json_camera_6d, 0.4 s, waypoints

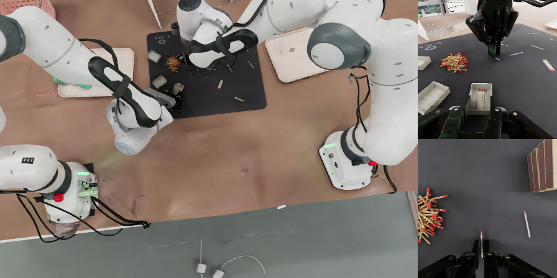R -52 -311 1130, 1 25 97, 94 -34 8, 11. L -136 -189 1105, 37 -64 67, 90 41 -11, 32. Camera 1040, -1 -25 -97
{"right": {"position": [-0.052, -0.311, 1.130], "rotation": [-0.350, -0.907, 0.235, 0.937, -0.341, 0.080], "gripper": 0.011}, "left": {"position": [-0.136, -0.189, 1.105], "rotation": [0.203, -0.653, -0.729, 0.905, 0.410, -0.115], "gripper": 0.032}}

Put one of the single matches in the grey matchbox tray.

{"right": {"position": [-0.054, -0.312, 1.138], "rotation": [-0.352, -0.907, 0.232, 0.936, -0.343, 0.078], "gripper": 0.012}, "left": {"position": [-0.136, -0.189, 1.105], "rotation": [0.204, -0.654, -0.729, 0.905, 0.410, -0.114], "gripper": 0.031}}
